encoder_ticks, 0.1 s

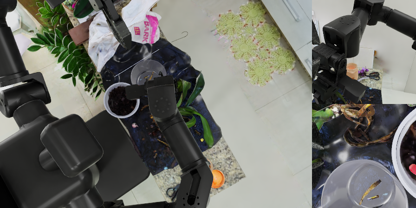R joints 69 -156 -78 -110 -10 21 76, 423 19 116, 13 3 -99, 43 90 8, 21. L joints 32 118 52 -88 61 -63 -71, 361 144 459, -4 -86 -50, -8 51 -86, 24. Camera 271 -133 1198, 8 13 -99, 83 -55 0
2831,272,1164,797,1940,2283,2911,21,2411,3392,2641,1052,2741,1327,1244,24

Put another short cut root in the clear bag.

2786,394,1222,778,1936,2148,2977,21,2411,3392,2641,1052,2741,1327,1244,24
